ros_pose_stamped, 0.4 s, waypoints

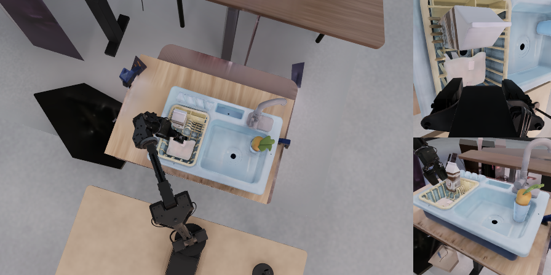R 287 138 104, 0 -52 -86, -3 -85 52, 50. Camera 117 -14 1180, 18 5 -98, 28 -96 0
pose: {position: {x: 0.2868, y: 0.1379, z: 0.1040}, orientation: {x: 0.963, y: -0.014, z: 0.003, w: 0.269}}
gripper: {position: 0.0501}

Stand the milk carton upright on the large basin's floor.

pose: {position: {x: 0.3229, y: 0.1466, z: 0.1593}, orientation: {x: 0.997, y: -0.001, z: -0.030, w: 0.070}}
gripper: {position: 0.0505}
